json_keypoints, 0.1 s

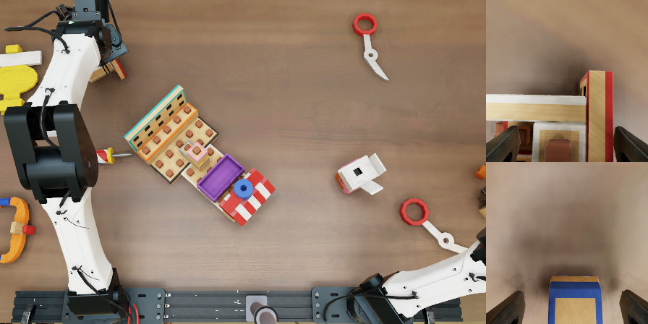R 194 -555 22, 0 0 -100, -83 -55 0, 67. L 550 320 65, 41 29 -86, 56 -83 -1, 64. Camera 32 -2 896, 29 -1 -96, 0 -100 1
{"right": {"points": [194.3, -554.7, 141.7, 230.5, -531.2, 21.6, 158.3, -579.0, 21.8]}, "left": {"points": [500.7, 285.1, 168.3, 573.3, 285.7, 64.0, 526.2, 354.9, 65.2]}}

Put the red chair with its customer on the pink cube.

{"right": {"points": [193.9, -550.7, 137.0, 230.0, -527.0, 16.9, 157.9, -575.5, 17.1]}, "left": {"points": [501.6, 285.4, 166.2, 574.9, 284.2, 62.2, 528.2, 354.7, 62.9]}}
